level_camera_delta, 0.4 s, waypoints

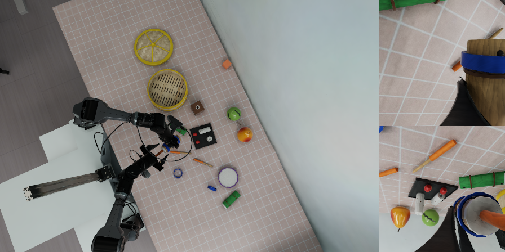R -136 1071 8, 51 74 44, -66 1 75, 64. L -89 1092 49, 18 92 -34, 70 -36 -62, 38. Camera 1199, 0 99 12, 100 0 0

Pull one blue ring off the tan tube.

R514512510502502501501 L499501500499500500494
